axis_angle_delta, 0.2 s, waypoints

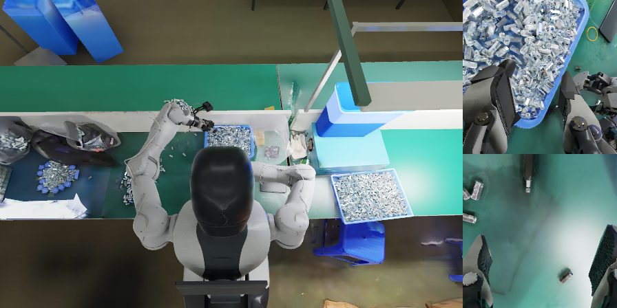R 326 17 61, 19 32 -93, 89 -46 2, 90. L 539 64 238, -1 -73 -68, -76 -44 48, 34. Camera -45 -31 1319, 37 0 -93, -1 -100 0

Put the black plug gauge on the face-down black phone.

right position: 0.3 2.3 -0.2; rotation: 0.77 -0.17 -0.62 2.4; gripper: 9.0
left position: 0.0 0.0 0.0; gripper: 3.4
